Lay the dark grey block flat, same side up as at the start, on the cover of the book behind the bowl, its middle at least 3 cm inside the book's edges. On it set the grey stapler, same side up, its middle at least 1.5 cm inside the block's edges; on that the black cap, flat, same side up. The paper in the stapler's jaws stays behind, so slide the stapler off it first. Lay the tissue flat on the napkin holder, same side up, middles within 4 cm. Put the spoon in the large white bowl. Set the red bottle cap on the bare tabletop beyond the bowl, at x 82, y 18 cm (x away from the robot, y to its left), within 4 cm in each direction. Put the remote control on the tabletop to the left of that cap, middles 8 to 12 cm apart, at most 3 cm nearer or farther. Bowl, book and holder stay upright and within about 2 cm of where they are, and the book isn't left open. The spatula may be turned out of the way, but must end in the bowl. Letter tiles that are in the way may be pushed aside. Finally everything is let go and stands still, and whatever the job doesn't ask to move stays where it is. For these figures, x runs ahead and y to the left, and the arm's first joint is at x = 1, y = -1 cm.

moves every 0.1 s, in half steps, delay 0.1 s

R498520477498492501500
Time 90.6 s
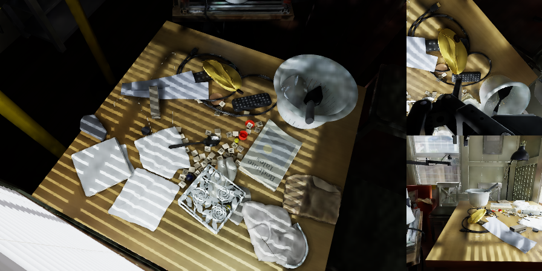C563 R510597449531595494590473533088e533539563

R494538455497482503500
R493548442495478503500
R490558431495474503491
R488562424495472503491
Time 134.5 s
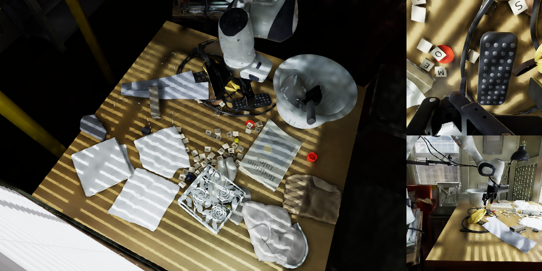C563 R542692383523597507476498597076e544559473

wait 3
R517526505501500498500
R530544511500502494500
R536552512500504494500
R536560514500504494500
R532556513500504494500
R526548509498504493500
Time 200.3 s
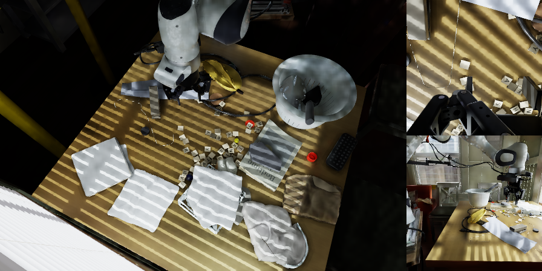C563 R490678369503600502598497520064e536567467

R424524506524502511500
R435522494520502510500
R433524496520502512492
R430526497520502512492
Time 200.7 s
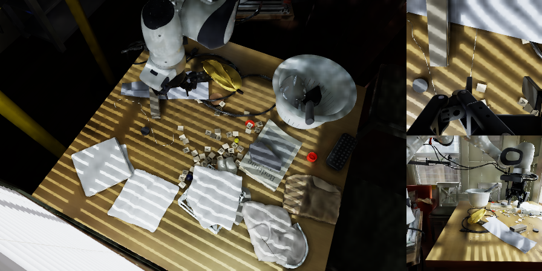C563 R480680375501599514598496517063e532571465

R425528502521502512493
R435526494518502509500
R441526490516500509500
R448524485516500511500
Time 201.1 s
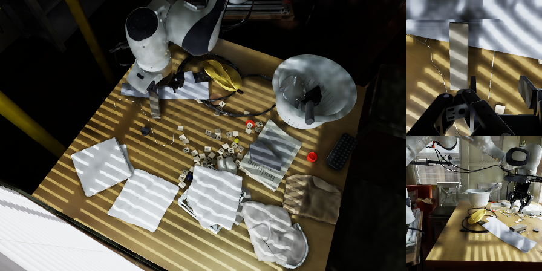C563 R470682381500597525599496514056e528577462

R455522483514498510500
R462520481512498510500
R469520477508498508500
R473518476506498508500
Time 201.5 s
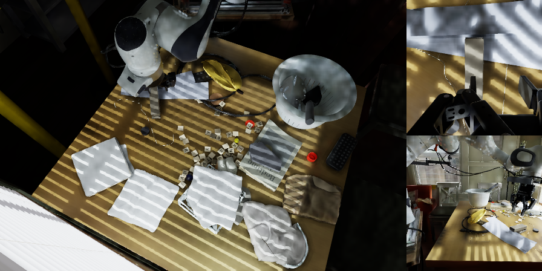C563 R464684384499595531599497512056e525582460

R478516475506498508500
R480516476506496508500
R480516474504496507500
R480516474504496507500
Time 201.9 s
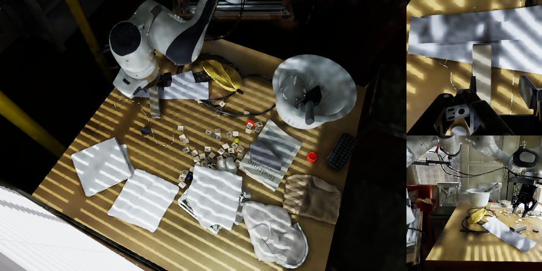C563 R461684386499594535599497511056e523585459

R485516473504496507500
R490514470502496507500
R495514467500496506500
R497512468500496506500
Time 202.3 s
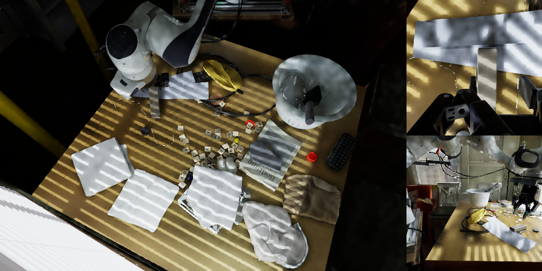C563 R459685386499593536599497511056e521587459

R498512468498496506500
R498512468498496506500
R498510468498496506500
R498502468496496505500
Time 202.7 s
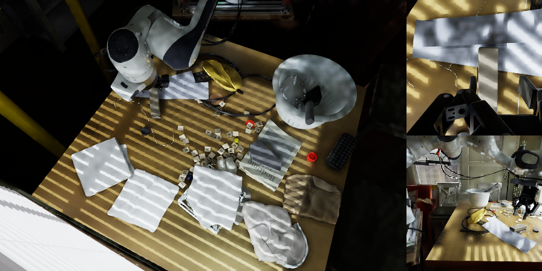C563 R459687386498593538599498511056e521590458

R500492471496496505500
R498484477495498503500
R500484485
R500488494
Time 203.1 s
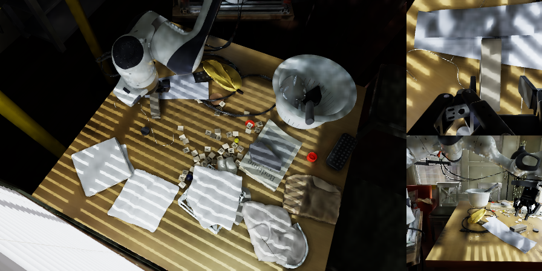C563 R459687382495593536599500513056e521592457

R499494502
R503498505
R505500505
R505500504
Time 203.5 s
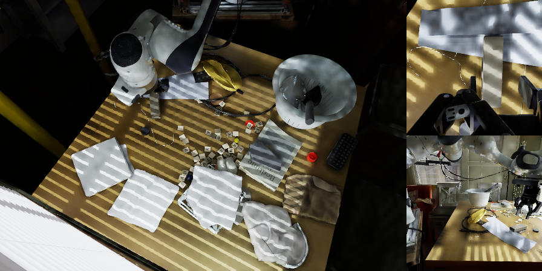C563 R458686382495593536599500512056e521592458

R505500504
R505500504
R505500504
R505500504
R505500504
R506498502
R506498502
R506496500
R504498499
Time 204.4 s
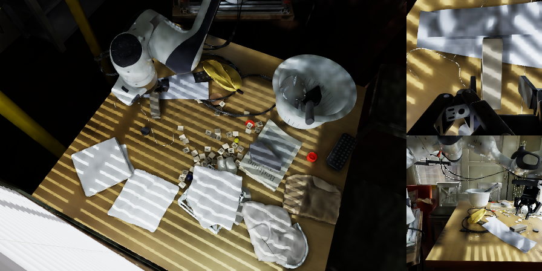C563 R459686383496593536599500512056e521592458

hold
hold
hold
R497502497
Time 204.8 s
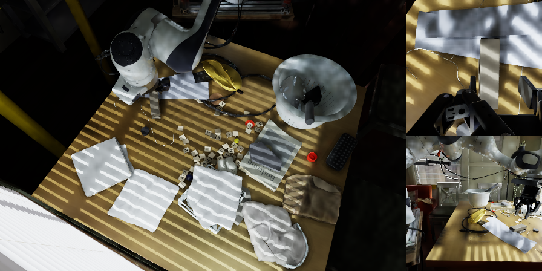C563 R459686383496593536599500512056e521591458

R497502497
R497502497
R498530501
R499552504
R500560506
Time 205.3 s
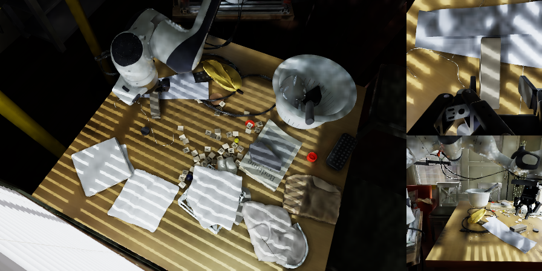C563 R459688383496593536599500512056e521592458

R498562506
R497558503
R496552501
R497538497
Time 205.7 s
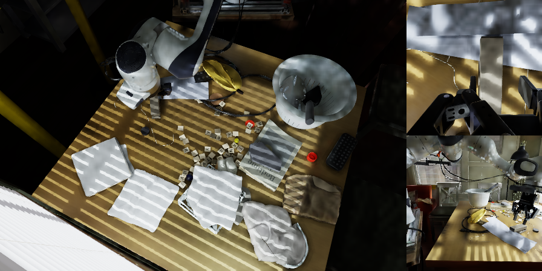C563 R460696384496593536599499512056e521593457

R497532495
R495530495
R495530495
R495532495
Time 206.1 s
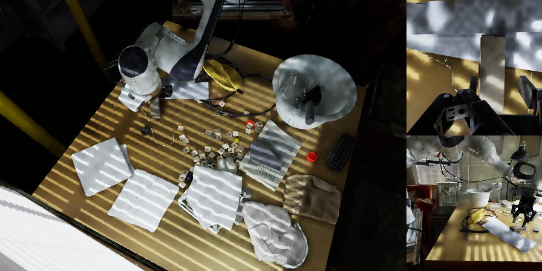C563 R460698385496593536599500513056e521594457

R495528495
R497528495
R499528498
R499524498
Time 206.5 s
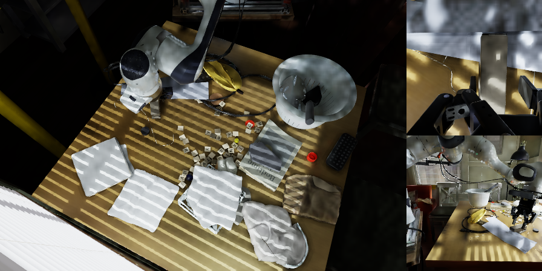C563 R460701385496593536599500513056e521595457

R497520497
R497516495
R497514495
R497512495
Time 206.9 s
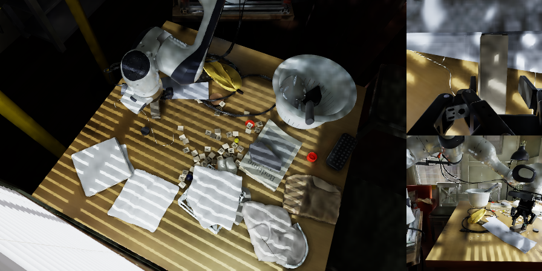C563 R460702385496593536599499513056e521595456

R497512495
R495512495
R495508496
R493504496
R493500494
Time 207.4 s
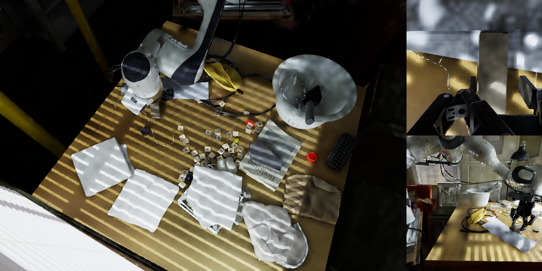C563 R460704385496593536599499513056e521596456

R493496494
R495496495
hold
hold
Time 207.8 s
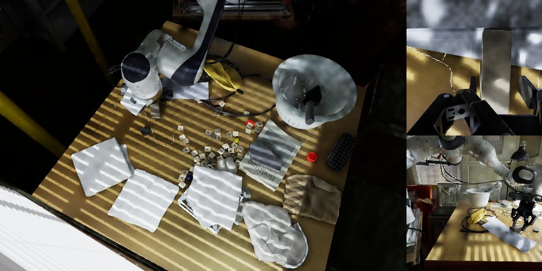C563 R459703384495594535599500513056e521597456

R501500504
R503500505
R503498505
R503498503
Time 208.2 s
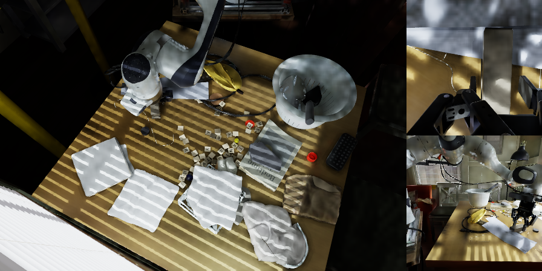C563 R459704384495593536599500513056e521597456

hold
hold
hold
R499498502500500500460
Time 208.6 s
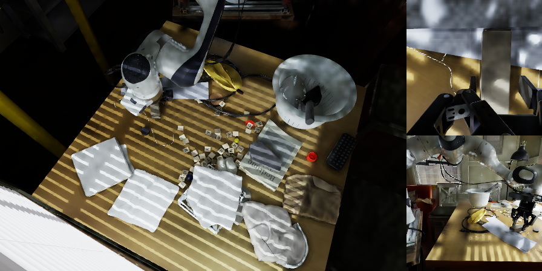C563 R460703384495593536599500512056e521597456

R499498502500500500460
R499498502500500500460
R500498500500500500460
R502500501500500500466
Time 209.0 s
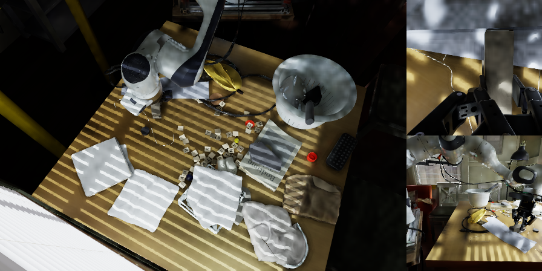C563 R459703385495593536599500512032e521597456

R502500501500500500468
R502500501500500500468
R502500501500500500468
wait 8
R500490500
R500480500498500499490
R493474490490500499490
R485470481482500497490
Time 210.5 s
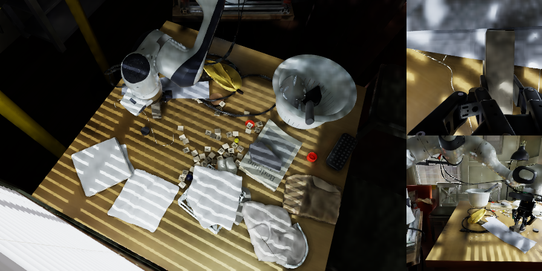C563 R459703384495593535599500512032e521597456

R470470467478500496490
R461472462476498495490
R466452459469498493490
R477430456461496491490
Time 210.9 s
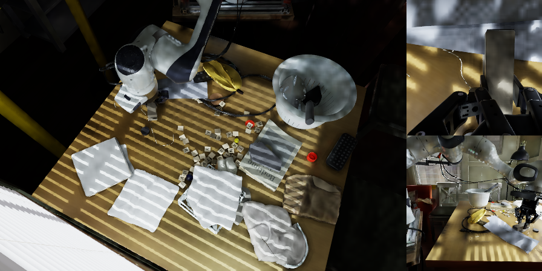C563 R455700379495596526599502510032e520594457

R509420459463510492490
R539414465469524491490
R564430472479536492490
R575448475489546495490
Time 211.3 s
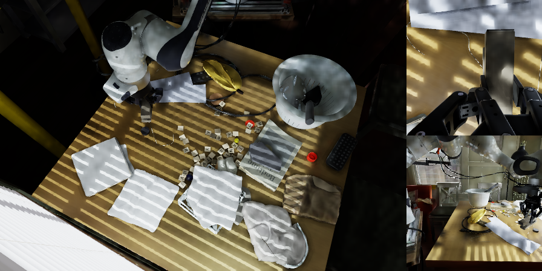C563 R456689372500599511600500500032e520587459

R579466476496550499490
R577474478501554498490
R571476483501554498490
R564470485502554499490
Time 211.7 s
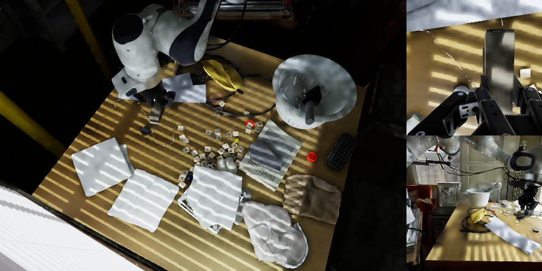C563 R469686366504600509597498474032e525583460

R561466484502554499490
R561462484502556499490
R562460480502556499490
R562460478502556499490
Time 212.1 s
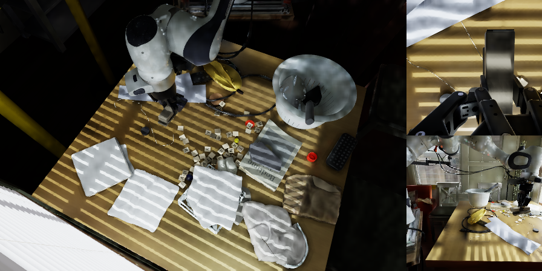C563 R480683363507599508585498448032e529582459

R562462478503554497490
R561462475502554499490
R559464473502554499490
R559464473502554499490
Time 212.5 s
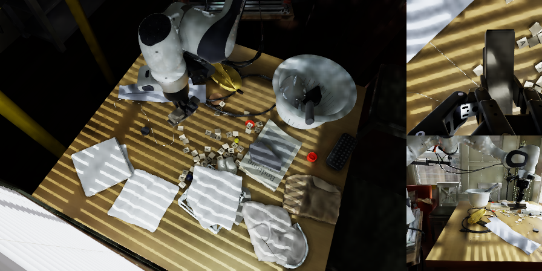C563 R490680359511599507567498426032e533581459

R559466473502554499490
R559466473502556499490
R559468473502556499490
R559470473502556499490
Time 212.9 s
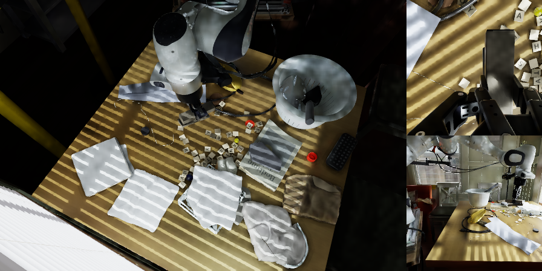C563 R501677354513599505543499410032e537581459

R558474472501554496490
R558476471501554496490
R556478470501554498490
R555480468500556500490
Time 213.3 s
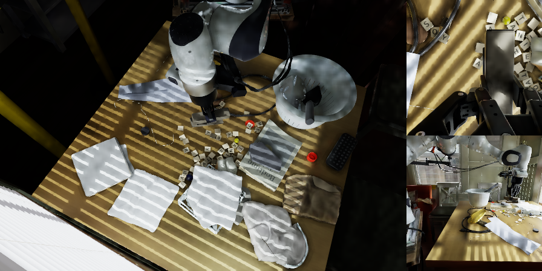C563 R511676350516599502517499401032e541581459

R553484465498556499490
R552488463498556501490
R550492462496556501490
R548498462496556501490
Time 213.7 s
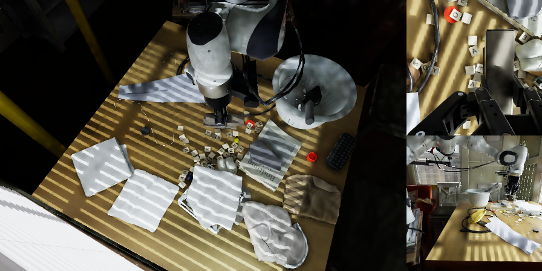C563 R522674346517598498488500401032e546581459

R548504462496556501490
R546510463496556501490
R546512463495556503490
R546514461495556503490
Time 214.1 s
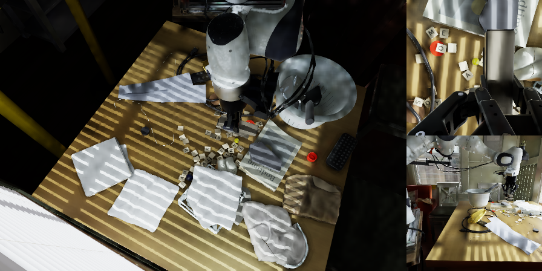C563 R531674341517598493461500408032e551582459

R546514461495556503490
R546512461495556503490
R545512459495556503490
R543510456495556503490
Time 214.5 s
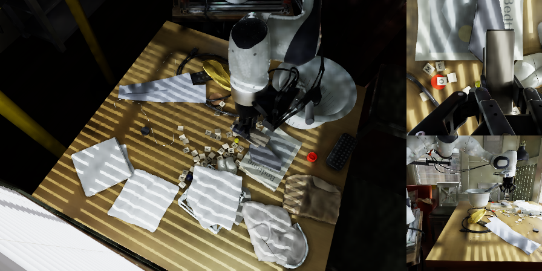C563 R541677337515598488437500423032e556584459

R545510452493556502490
R546510448493556502490
R546516448493552502490
R541520451493548502490
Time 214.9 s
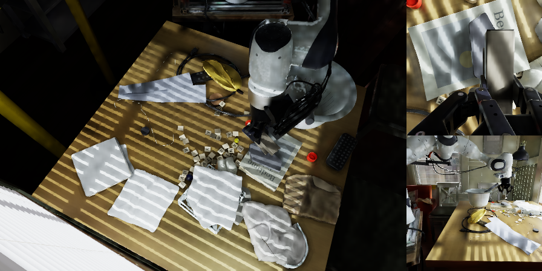C563 R550679333511598485417501444032e561587459

R526518458493534504490
R512524466493520504490
R502526471493510504490
R494526476493506502490
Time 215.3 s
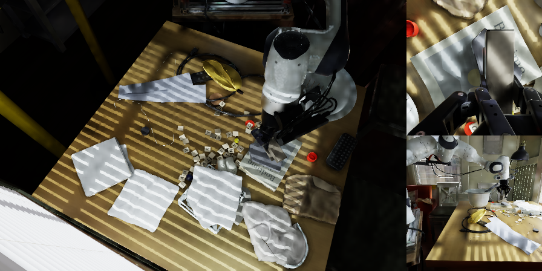C563 R555684330508598483410500456032e564591458

R494522478493504502490
R496516478493502502490
R496508478493502502490
R498506479493500502490
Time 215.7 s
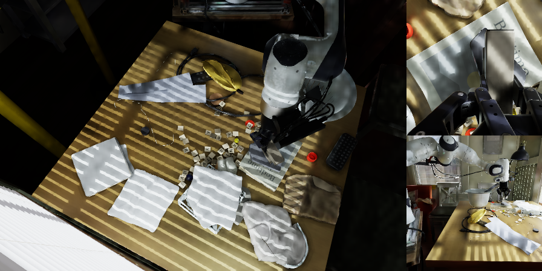C563 R555688330508598483409500458032e564594457

R498508479493500502490
R497510481
R497510481
R497506481
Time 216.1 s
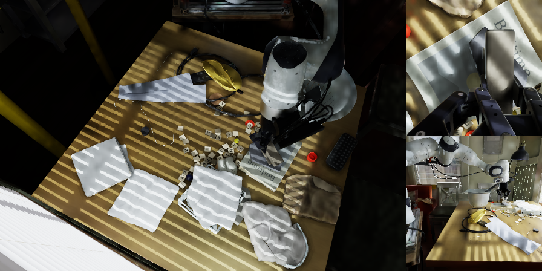C563 R554690330507598482409499458032e564595457

R497500481
R497498481
R497498481
R499498483
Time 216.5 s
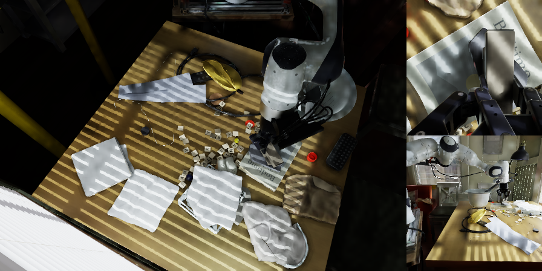C563 R555690329507598481409499458032e564595457

R497498489
R494498492
R493498496
R494498498
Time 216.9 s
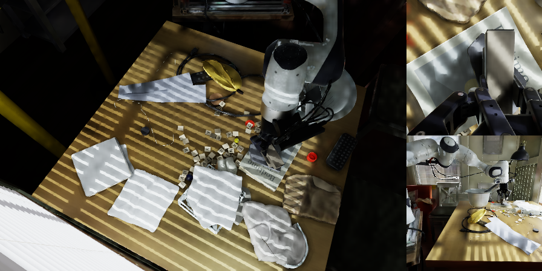C563 R555690328507598480409497458032e564596457

hold
hold
hold
hold
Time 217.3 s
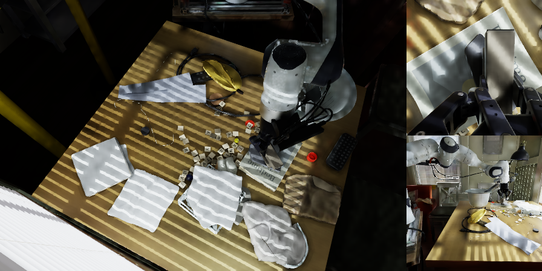C563 R554690328507598479409497458032e564596457

R502500501502500499518
R502500501502500499518
R501500502502500499518
R501502504502500499512
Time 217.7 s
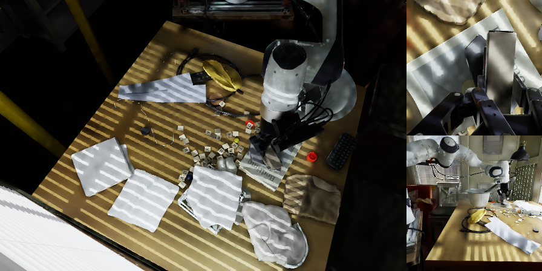C563 R554689327507597479409497458047e564597456

R500506506
R502506507
R501504504
R501502502
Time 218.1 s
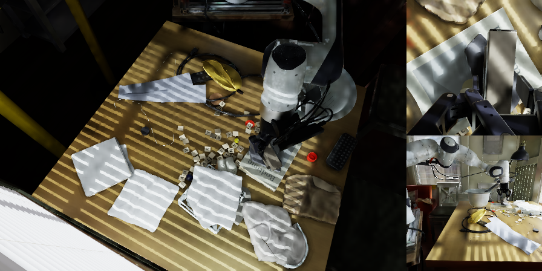C563 R554689328507598480409498458050e564597456

hold
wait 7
R501468496
R504436493500498500500
R474432503501486504500
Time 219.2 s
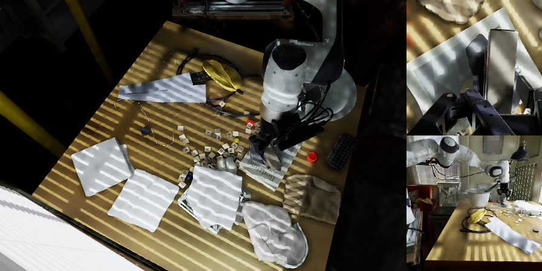C563 R555688327507598480410498457050e563596456

R442438515504476507500
R431458524506474510500
R416474533507468510500
R411484537507462512500
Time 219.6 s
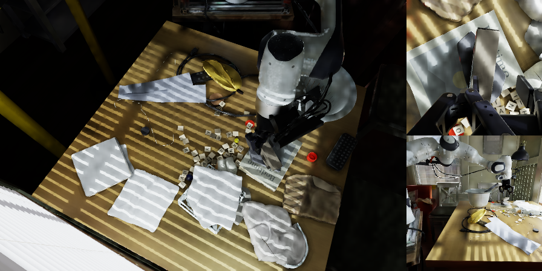C563 R547681327507598481414496448050e560594456

R416490541507462512500
R415490545507460512500
R414490549507458512500
R422488549507460510500
